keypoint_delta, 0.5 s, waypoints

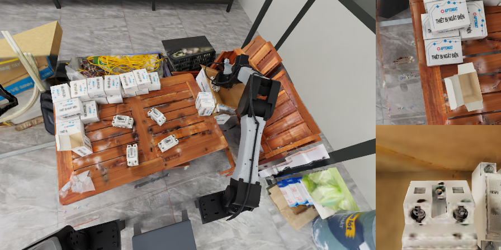R 261 672 625, -36 80 48, 93 34 14, 30. L -328 278 154, -11 88 47, 97 -1 24, 98. Camera 583, 13 88 45, 99 -15 0

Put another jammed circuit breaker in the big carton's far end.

R489506507529509506473488498 L500500500504500501496500499
